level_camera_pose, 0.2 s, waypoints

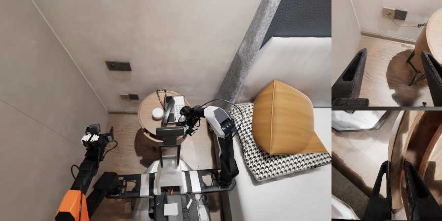R 116 977 367, -29 92 -25, -71 -4 70, 18. L -333 765 318, -12 45 88, 99 -3 14, 68. Camera 1119, 0 87 50, 100 0 0
R529744342471592475429496570018 L417691329488545588599497514068

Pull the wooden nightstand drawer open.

R530745335472592472428499569000 L421690337494549587600497509068
